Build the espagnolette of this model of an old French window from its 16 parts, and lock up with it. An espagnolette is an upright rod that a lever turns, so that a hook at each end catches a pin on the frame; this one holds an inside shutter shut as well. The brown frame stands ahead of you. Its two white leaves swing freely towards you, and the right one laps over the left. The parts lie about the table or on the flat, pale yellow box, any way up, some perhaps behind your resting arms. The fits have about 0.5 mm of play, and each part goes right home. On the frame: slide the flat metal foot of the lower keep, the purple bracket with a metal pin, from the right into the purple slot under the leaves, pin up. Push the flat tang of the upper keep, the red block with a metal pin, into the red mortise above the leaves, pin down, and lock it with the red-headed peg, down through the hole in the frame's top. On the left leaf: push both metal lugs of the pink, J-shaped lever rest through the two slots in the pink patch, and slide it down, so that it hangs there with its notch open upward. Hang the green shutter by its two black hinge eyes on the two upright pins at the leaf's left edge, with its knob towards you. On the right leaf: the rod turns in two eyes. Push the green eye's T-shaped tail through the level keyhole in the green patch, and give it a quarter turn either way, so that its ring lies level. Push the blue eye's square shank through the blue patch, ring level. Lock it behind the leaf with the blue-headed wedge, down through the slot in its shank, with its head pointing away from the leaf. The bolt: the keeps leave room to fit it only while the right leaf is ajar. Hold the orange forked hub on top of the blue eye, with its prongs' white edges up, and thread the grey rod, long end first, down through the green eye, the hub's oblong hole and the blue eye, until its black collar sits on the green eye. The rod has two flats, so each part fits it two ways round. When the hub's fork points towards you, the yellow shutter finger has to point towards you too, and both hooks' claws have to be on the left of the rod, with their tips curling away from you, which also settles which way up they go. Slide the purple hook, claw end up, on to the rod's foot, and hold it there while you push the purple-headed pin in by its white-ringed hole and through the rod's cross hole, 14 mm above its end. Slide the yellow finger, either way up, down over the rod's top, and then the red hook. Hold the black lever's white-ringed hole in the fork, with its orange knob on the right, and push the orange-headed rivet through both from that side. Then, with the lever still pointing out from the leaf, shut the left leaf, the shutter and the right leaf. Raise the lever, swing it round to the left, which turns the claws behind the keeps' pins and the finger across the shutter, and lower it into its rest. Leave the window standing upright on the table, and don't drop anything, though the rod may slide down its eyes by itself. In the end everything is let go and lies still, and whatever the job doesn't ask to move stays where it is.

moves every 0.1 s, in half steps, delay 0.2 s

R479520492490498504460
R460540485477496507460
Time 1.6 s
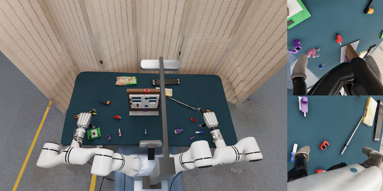C560 R604773368470583548487447583103e633703294 L414774366557576532503459591100e393697293

R460538485478496509460
R461538487480496508469
R453546484476496509483
R458538487478496506500
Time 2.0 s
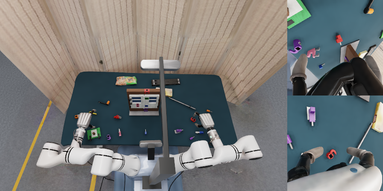C560 R598779365466586537487457589040e633702296 L414774366557576532503459591100e393697293

R460536485478496506500
R454542482474496507500
R461536484480496508500
R462534485480498508500
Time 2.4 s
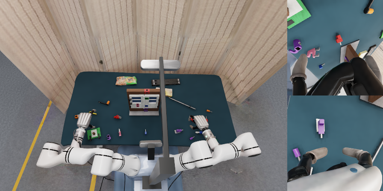C560 R589787362460589521486471595030e632702299 L414774366557576532503459591100e393697293

R461536484477498507500
R460532485480496508500
R478520490487498504500
R481516491490498504500
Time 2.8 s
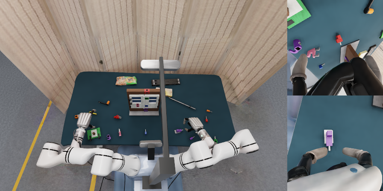C560 R581794359455589507485485598030e631702303 L414774366557576532503459591100e393697293

R481516491490498504500
R479516492490498504500
R482512492490498504500
R486510494491498502500
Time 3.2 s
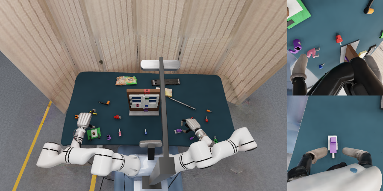C560 R577798357453588500484492598030e630703306 L414774366557576532503459591100e393697293

R487510495493500501500
R490510495494500503500
R487508495494498503500
R489508497496498501500
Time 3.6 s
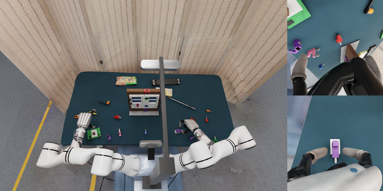C560 R575800356452587495484497599030e630703308 L414774366557576532503459591100e393697293

R492506497
R496502498
hold
hold
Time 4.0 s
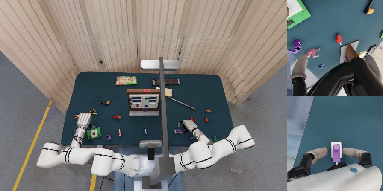C560 R573801355451587492483499599030e629704309 L414774366557576532503459591100e393697293

R496512501
R492522500
R490524498
R494516500
R497514500
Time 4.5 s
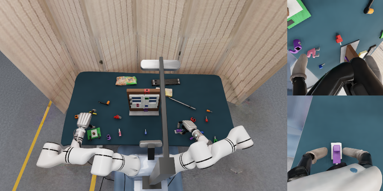C560 R572804355451587492483500599030e629707309 L414774366557576532503459591100e393697293

R497514500
R496514498
R497512500
R497510500
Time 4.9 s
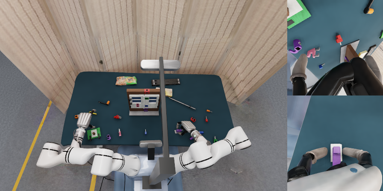C560 R571807355451587492483500599030e628709309 L414774366557576532503459591100e393697293

R497508500
R500506500500502500488
R503502500500502500488
hold
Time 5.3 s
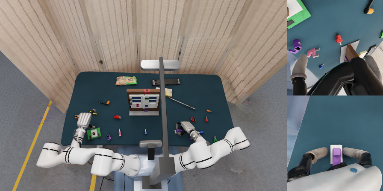C560 R570808355451587492483500599027e627711309 L414774366557576532503459591100e393697293

hold
hold
hold
R501500501500500500482
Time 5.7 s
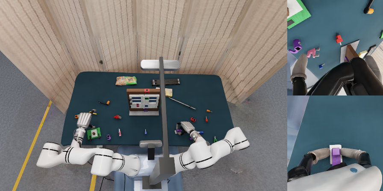C560 R570809355451587492483500599018e627712309 L414774366557576532503459591100e393697293

R500500500500500500482
R500500500500500500490
R499500501500500500490
R499500501500500500490
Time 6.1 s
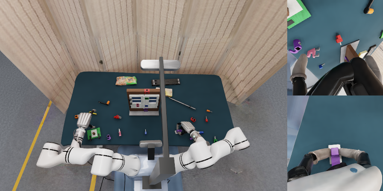C560 R571809355451587492484500599013e628711309 L414774366557576532503459591100e393697293

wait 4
R494472503503496497490
R488444508509492495490
R481456520517486490490
R476486524522480485490
R466498522523478484490
R466498525526480484490
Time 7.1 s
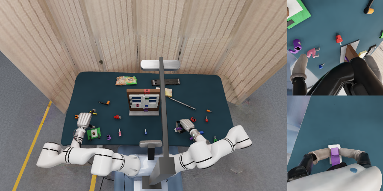C560 R568802357457590496476493597013e628708310 L414774366557576532503459591100e393697293

R463496525525480486490
R466496525525480483490
R466496525526480484490
R465496524526480484490
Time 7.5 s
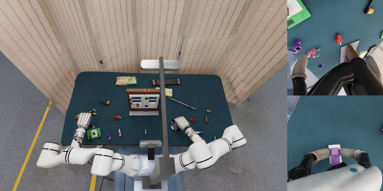C560 R561802362469595507459481589013e625714313 L414774366557576532503459591100e393697293

R464496522525480483490
R462496524525480483490
R465498524525480483490
R464498522525480483490
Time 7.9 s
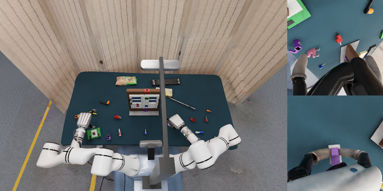C560 R553801367481596522442471576013e621719317 L414774366557576532503459591100e393697293

R464496522526480481490
R462496521526480481490
R464498522525482483490
R464498522525482483490
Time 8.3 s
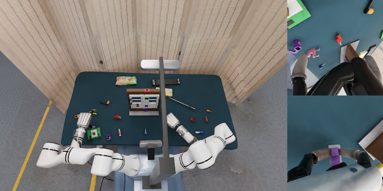C560 R547801371489593536429468563013e617723320 L414774366557576532503459591100e393697293

R464498522526482481490
R462498521526480481490
R461498519526482481490
R464500520525482480490
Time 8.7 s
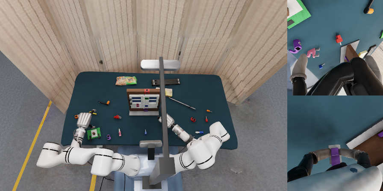C560 R541801376496586551417468547013e612726323 L414774366557576532503459591100e393697293

R461502519524482481490
R464500522525482480490
R461502519525482480490
R462504521525482480490
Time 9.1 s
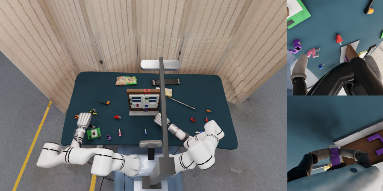C560 R533801380501575566408474530013e606729327 L414774366557576532503459591100e393697293

R461508522525482480490
R465508521521484481490
R478506512513490488490
R484506512510492491490
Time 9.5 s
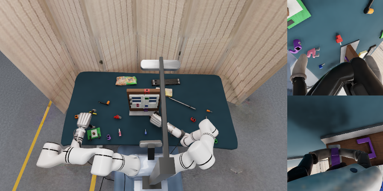C560 R525803385502560580402486513013e600732330 L414774366557576532503459591100e393697293

R482506513510494491490
R483504510510494491490
R487504509509494492490
R493502507504496496490
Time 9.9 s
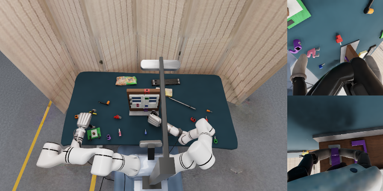C560 R523804388502555584401491509013e596733332 L414774366557576532503459591100e393697293

R491502505503496494490
R490502507505496493490
R491502511507496493490
R492502510506496495490
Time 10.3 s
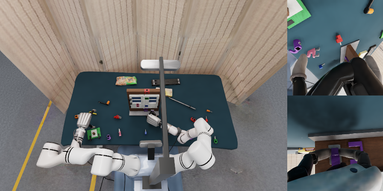C560 R521804389502552586400495506013e594733333 L414774366557576532503459591100e393697293

R494502505
hold
hold
hold
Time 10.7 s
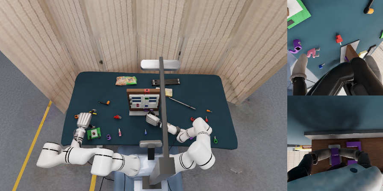C560 R519804391502549587400497504013e592733333 L414774366557576532503459591100e393697293

R496500504501500501490
R494500508
R491496511501502504490
R492496512
R494498511
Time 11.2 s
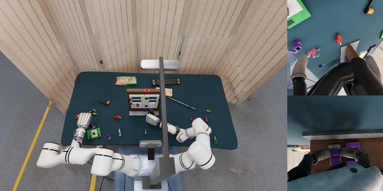C560 R519805392502549587400497504013e591734333 L414774366557576532503459591100e393697293

R495498507
R494498503
R496498501
hold
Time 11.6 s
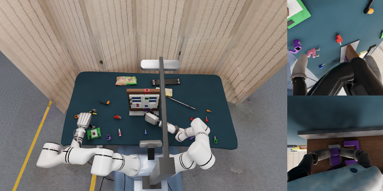C560 R517804393502549587400495504013e590734333 L414774366557576532503459591100e393697293

hold
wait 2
R499500501500500503490
R497500503
R496500501
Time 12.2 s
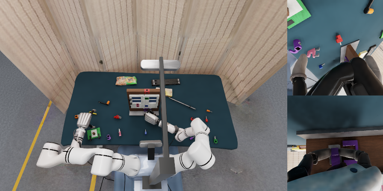C560 R517804393501549587400495505013e590734333 L414774366557576532503459591100e393697293

R496498501
R496498501
R496500501
R494500500
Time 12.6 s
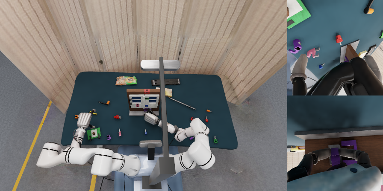C560 R516804393501549587400494504013e589735333 L414774366557576532503459591100e393697293

R496500501
R496500501
R496500501
R497500500
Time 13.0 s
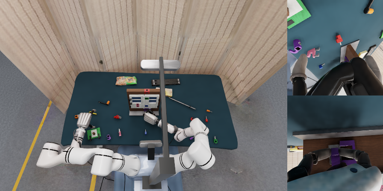C560 R515804393501549587400494504013e589735333 L414774366557576532503459591100e393697293

R497498500
hold
hold
hold
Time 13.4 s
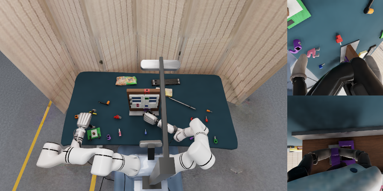C560 R515804393501549587400494505013e588735333 L414774366557576532503459591100e393697293

hold
R499498501501498501490
R496498501500496500490
R494498500
R496498501
R493498501
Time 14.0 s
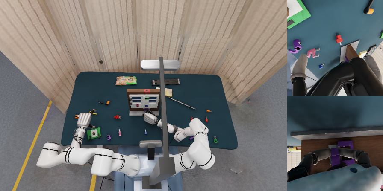C560 R514804393500549587400494503013e588735334 L414774366557576532503459591100e393697293

R490498501
R487498501
R487498501
R487498501
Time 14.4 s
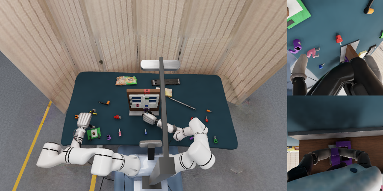C560 R512805393500549587400495503013e587735334 L414774366557576532503459591100e393697293

R487498501
R490498501
R490498501
R500500500
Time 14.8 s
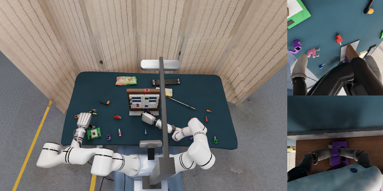C560 R511805393500549587400495503013e586735334 L414774366557576532503459591100e393697293

R500500500
hold
hold
hold
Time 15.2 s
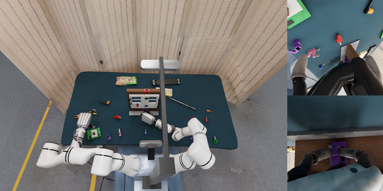C560 R510805394500549587400495503013e586736334 L414774366557576532503459591100e393697293

R499500499
R499500499500502503490
R496500498
R496500498500504500490
R496500498500504497490
R496500498499504496490
